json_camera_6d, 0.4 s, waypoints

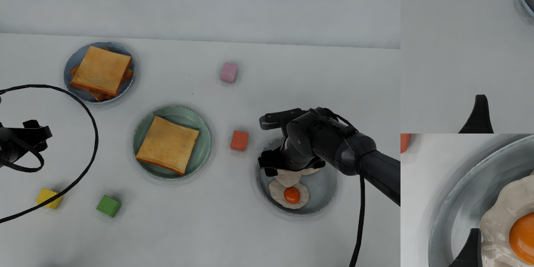R 194 71 679, 9 36 93, 98 -18 -3, 69. L -326 8 570, -11 -15 98, 95 -31 5, 59. Camera 697, 0 -36 -93
{"right": {"position": [0.194, 0.071, 0.679], "rotation": [-0.158, -0.916, 0.368, 0.983, -0.179, -0.026], "gripper": 0.069}, "left": {"position": [-0.326, 0.008, 0.570], "rotation": [-0.300, -0.937, -0.180, 0.948, -0.314, 0.054], "gripper": 0.059}}

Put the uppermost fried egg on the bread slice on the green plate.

{"right": {"position": [0.191, 0.060, 0.651], "rotation": [-0.159, -0.916, 0.369, 0.983, -0.181, -0.024], "gripper": 0.065}, "left": {"position": [-0.326, 0.009, 0.569], "rotation": [-0.300, -0.937, -0.180, 0.948, -0.315, 0.055], "gripper": 0.058}}
